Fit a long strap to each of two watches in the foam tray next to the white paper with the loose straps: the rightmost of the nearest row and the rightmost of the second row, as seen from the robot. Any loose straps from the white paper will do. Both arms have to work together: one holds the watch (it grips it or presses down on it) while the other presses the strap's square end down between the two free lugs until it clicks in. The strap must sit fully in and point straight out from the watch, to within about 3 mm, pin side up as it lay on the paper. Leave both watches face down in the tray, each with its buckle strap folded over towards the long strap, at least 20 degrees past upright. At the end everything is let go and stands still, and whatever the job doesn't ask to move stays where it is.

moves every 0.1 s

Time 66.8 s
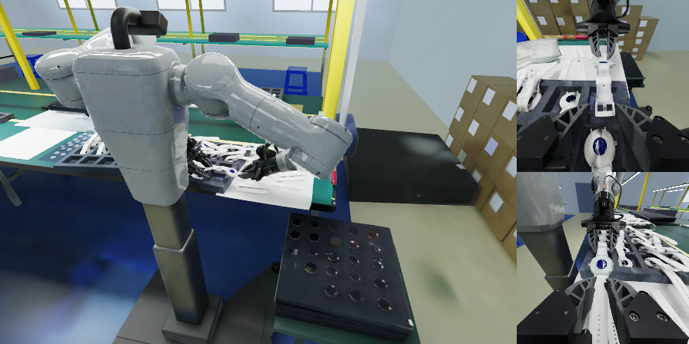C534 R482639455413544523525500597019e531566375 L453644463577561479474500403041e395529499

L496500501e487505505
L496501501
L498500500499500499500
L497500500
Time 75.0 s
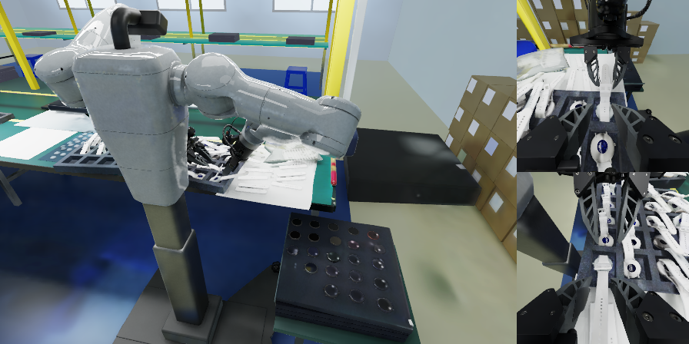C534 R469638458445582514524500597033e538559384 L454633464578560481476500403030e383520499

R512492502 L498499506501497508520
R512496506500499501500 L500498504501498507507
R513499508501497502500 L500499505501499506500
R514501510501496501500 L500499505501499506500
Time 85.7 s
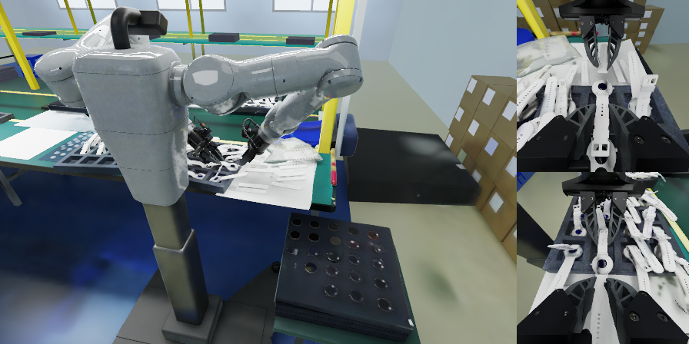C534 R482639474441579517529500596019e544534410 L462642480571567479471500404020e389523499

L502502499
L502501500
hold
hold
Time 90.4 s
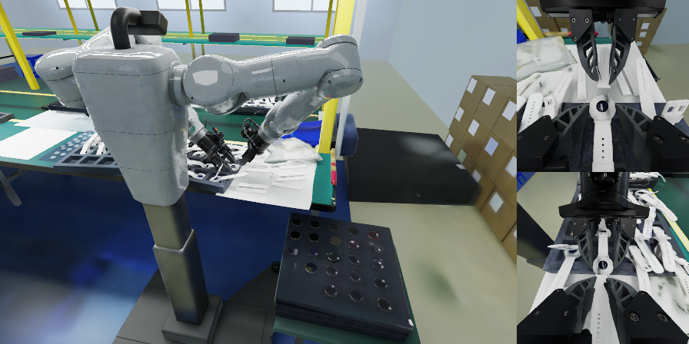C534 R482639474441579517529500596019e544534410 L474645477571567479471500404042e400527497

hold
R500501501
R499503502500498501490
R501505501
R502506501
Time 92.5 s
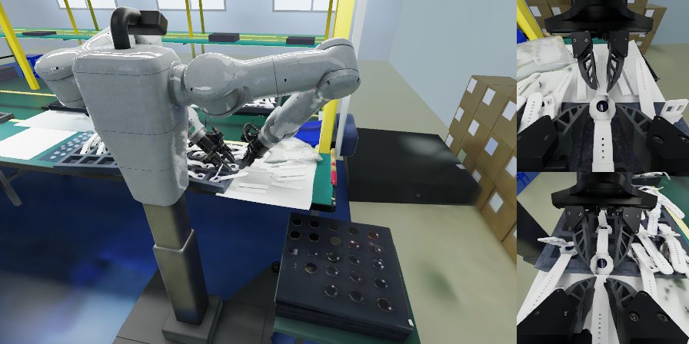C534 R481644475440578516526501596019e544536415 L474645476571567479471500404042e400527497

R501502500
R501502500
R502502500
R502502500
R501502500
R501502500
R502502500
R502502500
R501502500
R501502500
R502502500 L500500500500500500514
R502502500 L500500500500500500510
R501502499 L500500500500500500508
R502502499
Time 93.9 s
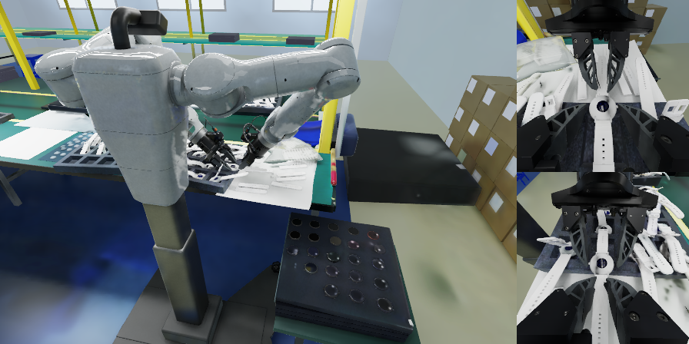C534 R481644475440578516527501596019e544536415 L474645477571567479471501404051e400527497

R502502499
R501502499
R503496498502501506490 L495499501
R504490498504502513490 L489498502
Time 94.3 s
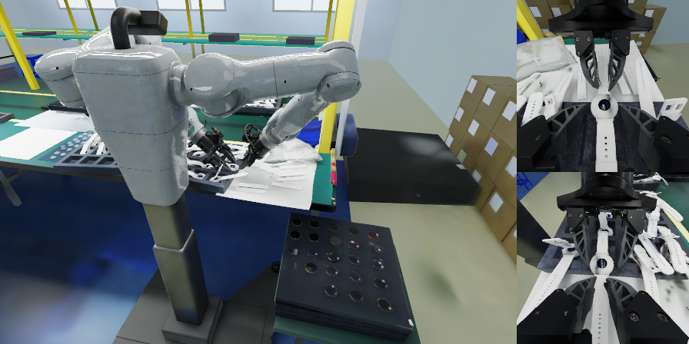C534 R481643474435574517527501596019e544538412 L473645477571567479471501404051e399526497

R510490499505503516490 L485498504
R513492500505502515490 L485499505
R515495499505502513490 L486499505499500499500
R515497499504501512490 L486499505
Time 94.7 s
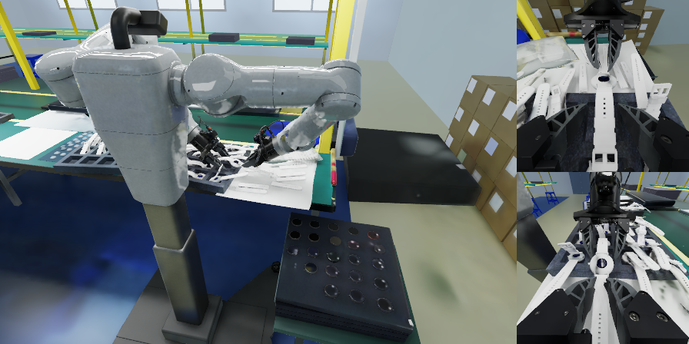C534 R485640472421558522527501596019e544546402 L467644478572566478471500404051e396525498

R510500499502501507490e493535473 L490500503
R504497508503503504490e496515490 L492500502499500498500
R502497504 L491500502499500497500
L490502504e499501501
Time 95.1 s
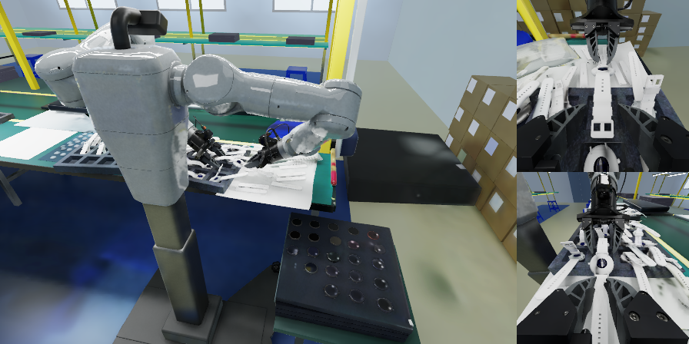C534 R487639472419553524529501596019e543554396 L464644479574564477471500404051e394526499

L491501503499499499490e500500500
L491501502499500498490
L491501502500500498494
L493501503
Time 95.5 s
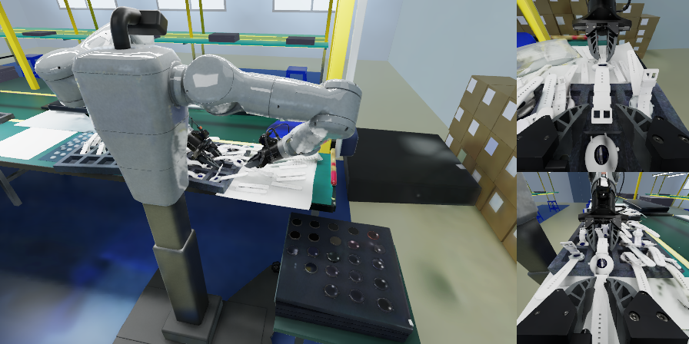C534 R487639473419553524529501596019e543554396 L461644480575562477470500404042e393526499

L494500502499499499500
L494500501
L494501501
L495501501500500499500e489504504
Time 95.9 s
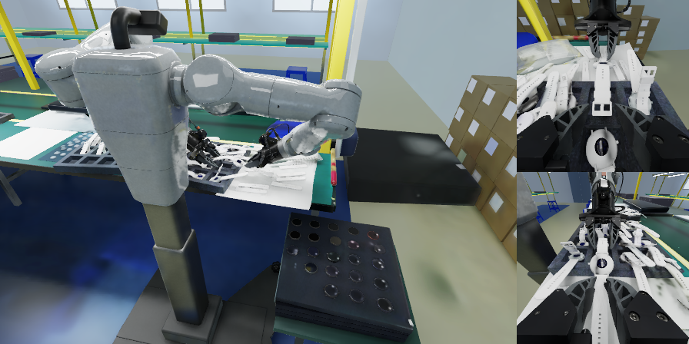C534 R487639473419553524529500596019e543554396 L459644481576561477471500404041e391527499

L495500501e488504504
L496500502
L498500500499500499500
L497500500
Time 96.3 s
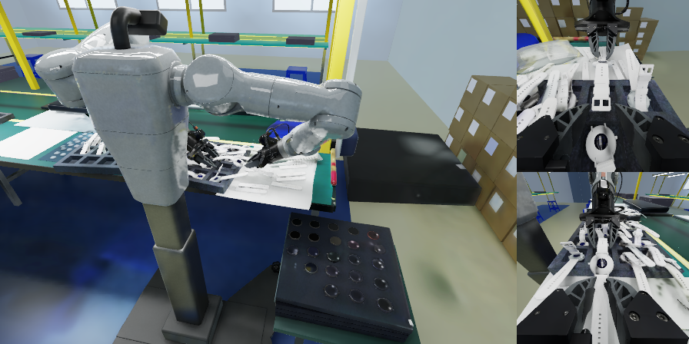C534 R487639473419553524529500596019e543554396 L458644481577560477471500404041e388528500

L497500501
L497500502
L497500502500500499500e490503503
L496500502e489504503
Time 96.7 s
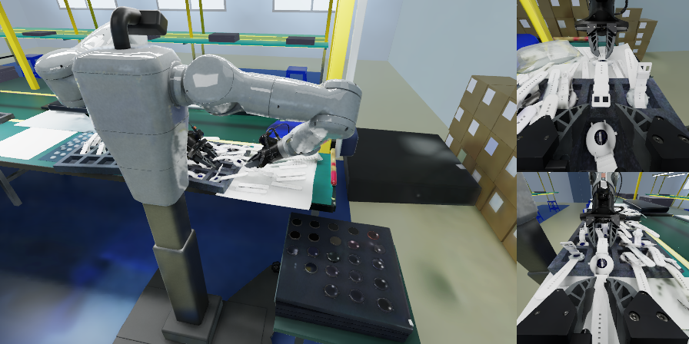C534 R487639473419553524529500596019e543554396 L456644481577559476471500404041e386529501

L498500501
L498500501500500499500
L498500501
L497500502499499499500
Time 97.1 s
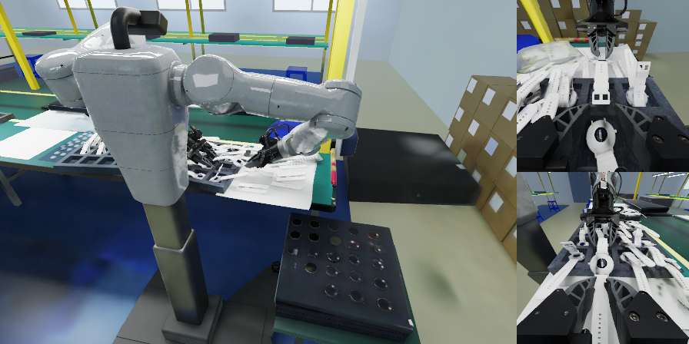C534 R487639473419553524529500596019e543554396 L456644482578558476471500404041e385529501

L497500501
L497501501
L498500501e493502501
Le493502501
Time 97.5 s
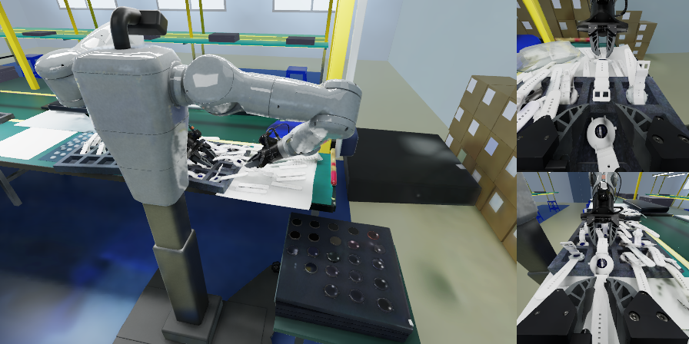C534 R487639473419553524529500596019e543554396 L455644482578558477471500404041e383530502

hold
hold
hold
hold
L500500500500500500460
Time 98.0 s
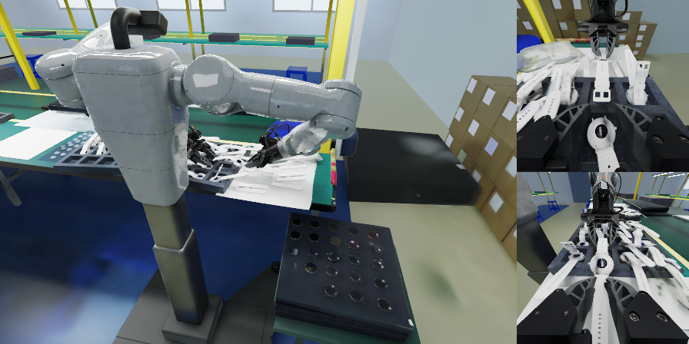C534 R487639473419553524529500596019e543554396 L455644482578558476471500404034e382530502

L501499501500500500460
L501499501500500500474
L500499501500500500493
R499500500499500497490 L498494502
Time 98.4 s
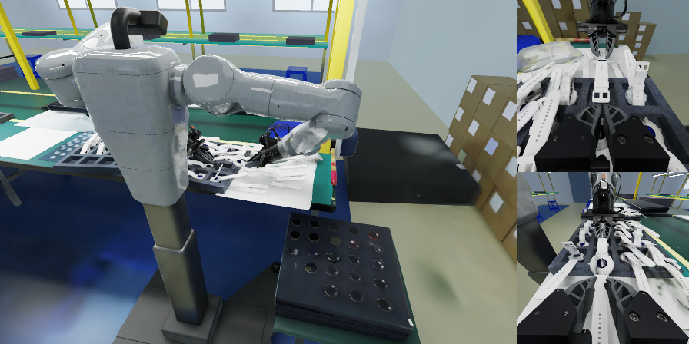C534 R487639473419554525530500596019e543553397 L455644482578557476471499404000e382529502

R498500500498500495490 L496489503
R495501497497498494490e505467526 L494487503
R494502496497498493490 L494488503
R493502497497499492490 L495487502
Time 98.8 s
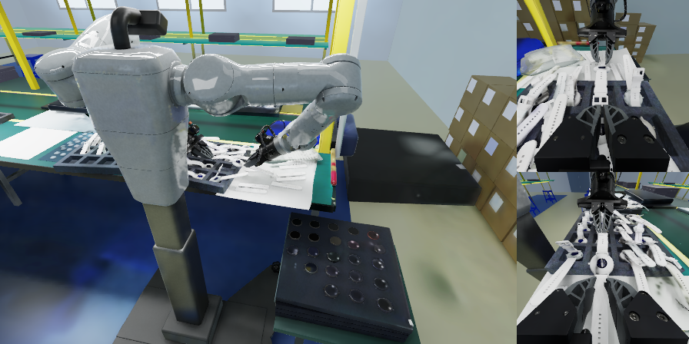C534 R486639474424561523530500596019e544542405 L453639483578557476471500404000e380525501

R493500499497499491490 L495486502e486489497
R492500500497499490490 L496486501e485490497
R491500500497499490490 L498485501
R489500501496499489490 L499485500
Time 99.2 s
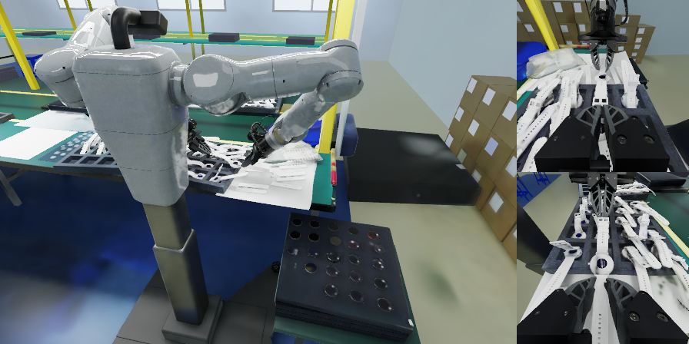C534 R484640474433571521530501595019e544536409 L452634483578558476471499404000e376521499

R488500503496499488490 L500486501
R485500502497498489490 L502487500
R484501500496498489490 L504488499
R484502500496499489490 L506491498
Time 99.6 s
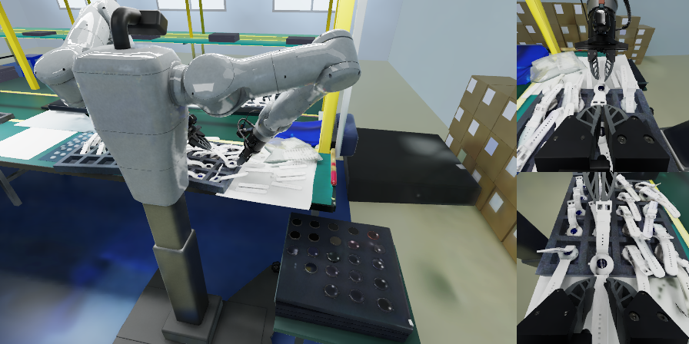C534 R479640476448584517530500595019e543532417 L452629483578558476471500404000e374516498

R484502500496498490490 L507493498
R484503499496498491490 L507496497
R485504500497498492490 L508498497
R489503498498498495490 L505500498
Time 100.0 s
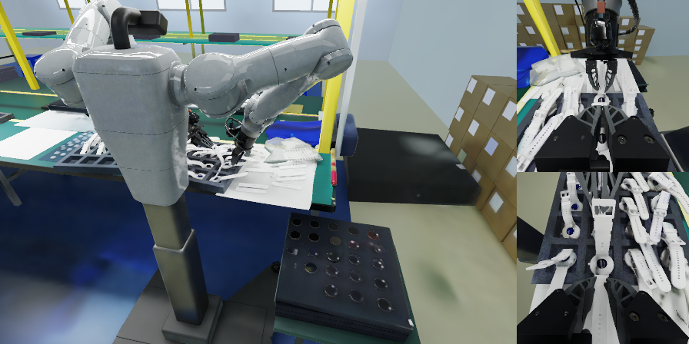C534 R474641477458590513530500595019e541528428 L455628482578557476471500404000e376515497

R493503498499499497490 L506502497
R494504499499500497490 L508503498
R494504499498499497490 L509503497
R495504498499499498490 L508503498
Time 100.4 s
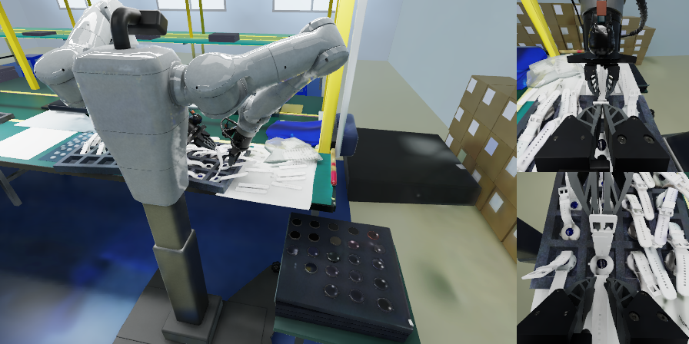C534 R472642478462592512530500595019e539527433 L458628481578557476471500404000e377517498

R497504499499499498490 L507504498
R497504498 L506504499e501507503
R498503499500499498490 L505504499e500506503
R499503499 L505503499
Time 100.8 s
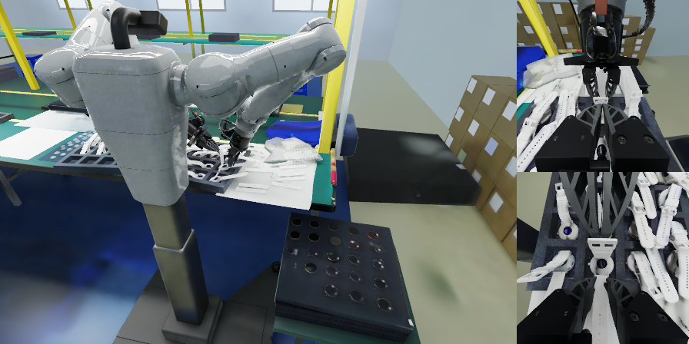C534 R472643478464592511529500596019e538527436 L460630481578558476471499404000e378518498

R497502498 L505503499
R498502498 L504503499
R499503498 L504503499
R499503499499500499490 L503503499
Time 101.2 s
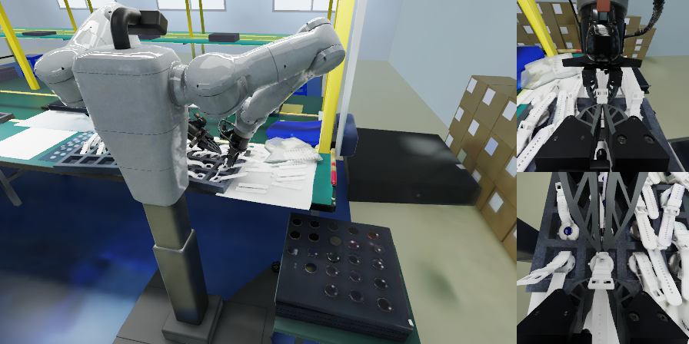C534 R471644478464593511529500596019e538528436 L462631480578557476471500404000e379520499

R499502499 L503502499
L503502500
R500502499 L503502500
R499502499 L502502500
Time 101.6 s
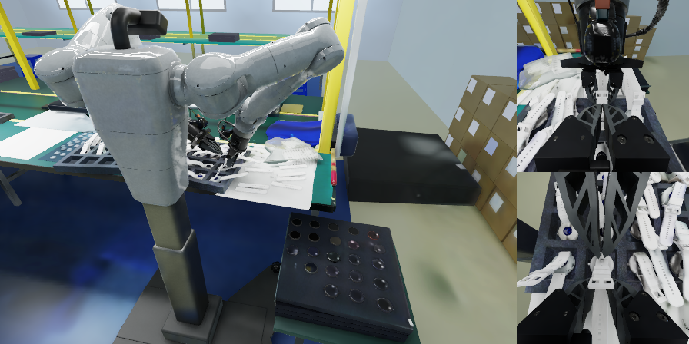C534 R471644478464593511529500596019e538528437 L463632480578557476471500404000e380521499

R499502499 L502502500
R500502499 L502502500
L502502500
R500502500 L502503499
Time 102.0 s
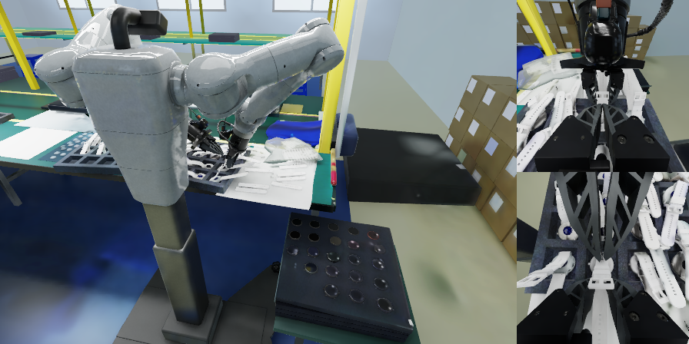C534 R471645478465593510529501596019e537528438 L463632480578557476471500404000e381521499

L503503499
L503502499
R499501501 L502502500
L502502500
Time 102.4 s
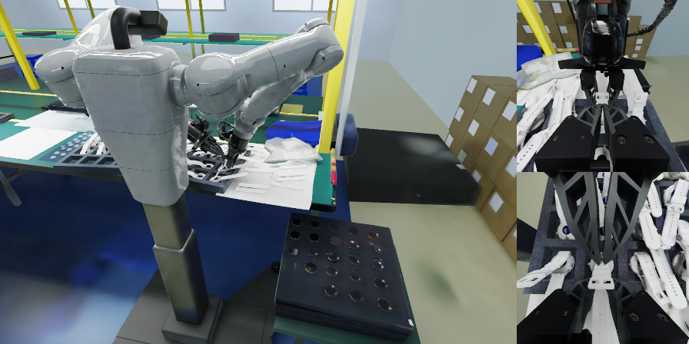C534 R471645478465593510529500596019e537528438 L464633479578557476471499404000e382522500

L502502500
hold
hold
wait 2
R500501500500500499516 L498497501
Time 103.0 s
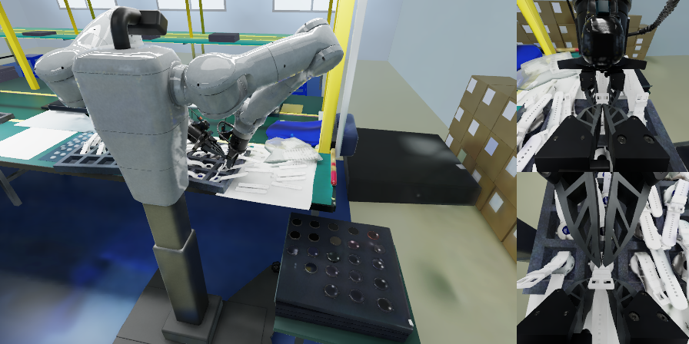C534 R471645478465593510529500596020e537528438 L464633479578557476471500404000e382522500

R500500500500500499516 L495494502
R502495498500500502513 L494493502
R505491497501500505500 L494493502
R508489499502501506500 L494493501500500500540
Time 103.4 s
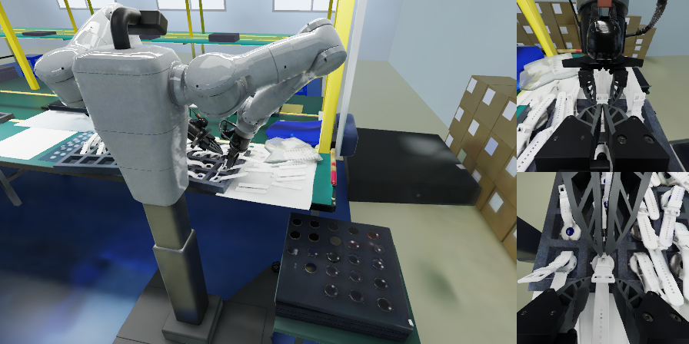C534 R472643477461591511529501596033e539528434 L463631480578558476471500404005e380520499

R507488499502501506500 L493493502500500500540
R507488500502501506500 L493493501500500500540
R507488500502501506500 L493493502500500500540
R508488500502501503500 L494493501500500500536
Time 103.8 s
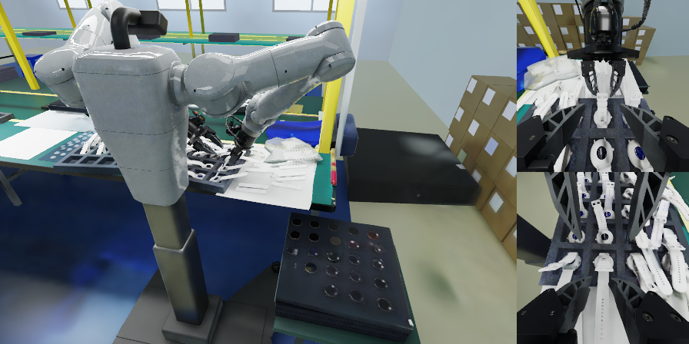C534 R474638476453587513529501596033e542529424 L460628481578558476471500404065e378517498

R508488500 L494493502500500500521
R506487500501500500540 L494493501500501500507
R506487500501500500540 L493493502
R506487500501501500532 L493492502
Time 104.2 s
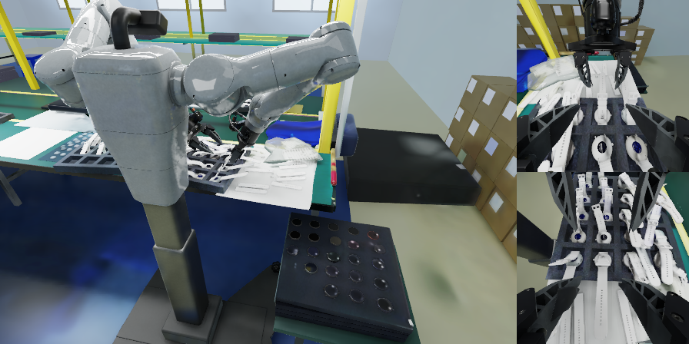C534 R477634476453587513529501596070e543528417 L458626481578558476471500404079e376515497

R505487500500501500513 L494492502
R503492501 L496495501
R502497501e501503495 L498499500
Re501504496
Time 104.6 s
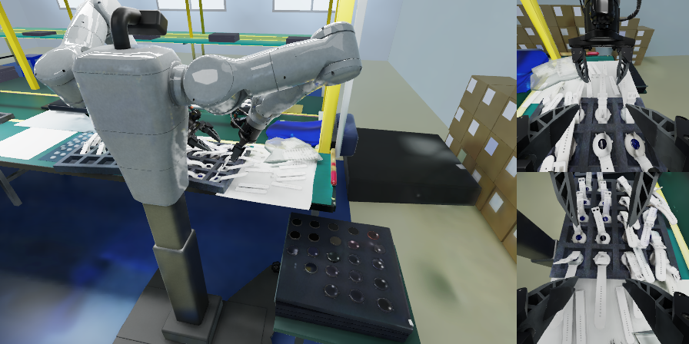C534 R478631476453587514529501596079e543528414 L457624482578558476471500404079e374513496

hold
hold
hold
hold
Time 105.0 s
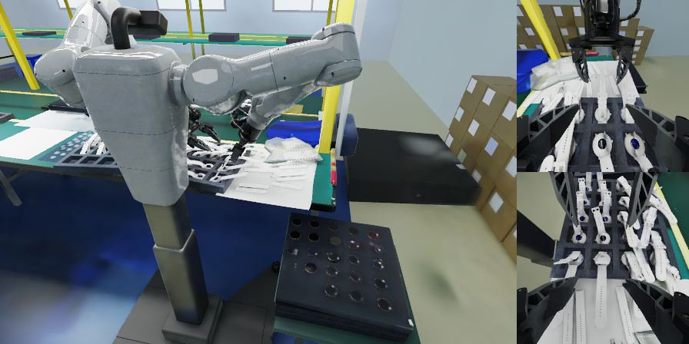C534 R478631476453587514529501596079e543529413 L457624482578558476471500404079e374513496

hold
hold
hold
hold
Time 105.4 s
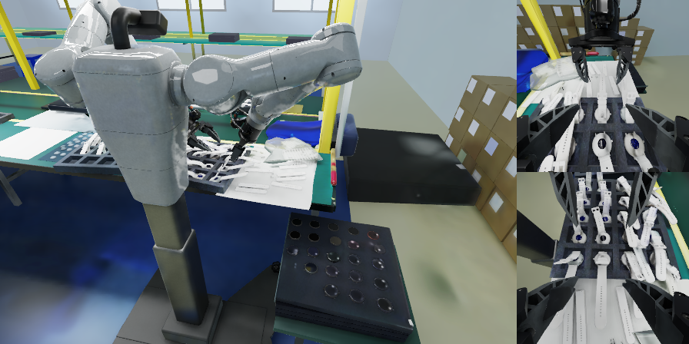C534 R478631476453587514529501596079e543529413 L457624482578558476471500404079e374513496

hold
hold
hold
hold
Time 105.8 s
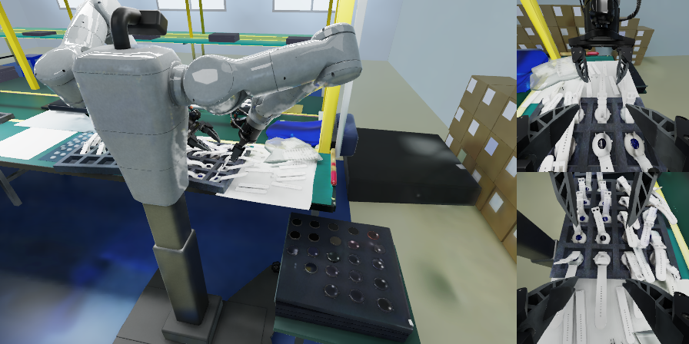C534 R478631476453587514529501596079e543529413 L457624482578558476471500404079e374513496

done
